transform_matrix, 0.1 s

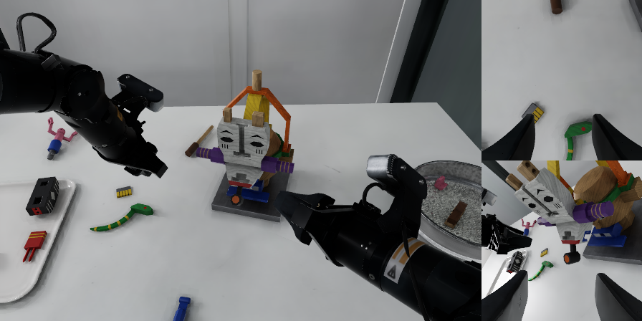R 274 -93 159, 78 56 -28, 24 -68 -69, 49. L 425 156 111, 46 -6 -89, -52 -83 -21, 45. Camera -2 -21 470, 76 1 -65, 0 -100 -1
right matrix: 0.577 0.243 0.780 0.274 -0.472 -0.680 0.561 -0.093 0.667 -0.692 -0.278 0.159; gripper: 0.049
left matrix: 0.723 -0.520 0.455 0.425 -0.556 -0.829 -0.064 0.156 0.411 -0.207 -0.888 0.111; gripper: 0.045

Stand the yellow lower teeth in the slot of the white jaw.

right matrix: 0.546 0.293 0.785 0.271 -0.429 -0.707 0.562 -0.100 0.719 -0.644 -0.260 0.159; gripper: 0.050
left matrix: 0.852 -0.340 0.397 0.434 -0.370 -0.929 -0.002 0.182 0.370 -0.145 -0.918 0.095
